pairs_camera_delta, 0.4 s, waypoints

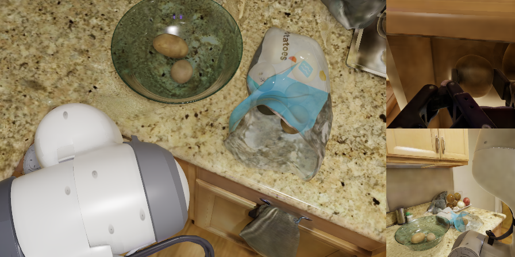R -187 136 1171, 26 24 94, -89 -32 33, 49. Camera 1010, 0 -39 -92

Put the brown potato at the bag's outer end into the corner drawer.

position x=+0 y=+0 z=+3 rotation rx=+0.4 ry=-0.3 rz=+0.5 grip=-10
